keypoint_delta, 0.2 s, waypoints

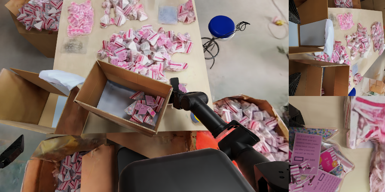R 173 1006 317, -7 92 39, 99 1 14, 53. L -422 494 47, 20 59 78, 97 0 -26, 95. Camera 1030, 0 95 30, 100 0 0

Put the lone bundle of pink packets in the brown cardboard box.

R499500500541500505459499493
